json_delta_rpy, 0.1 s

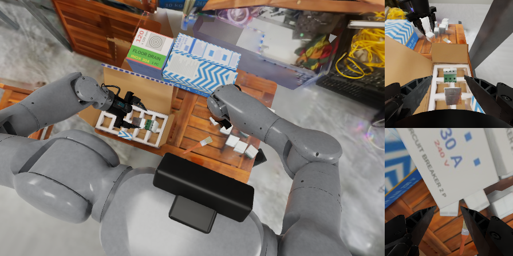R 341 12 50, 1 -1 -100, -56 -83 0, 51. L 206 286 118, 7 -64 -76, -100 -9 -2, 70. Camera 71 18 1021, 19 7 -98, 38 -92 1

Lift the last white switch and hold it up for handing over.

{"right": {"position": {"x": -0.1, "y": 0.3, "z": -2.9}, "grip": 0.56}, "left": {"position": {"x": 1.8, "y": -4.0, "z": 2.8}, "rotation": {"roll": -1.3, "pitch": -0.4, "yaw": -0.1}, "grip": 0.85}}
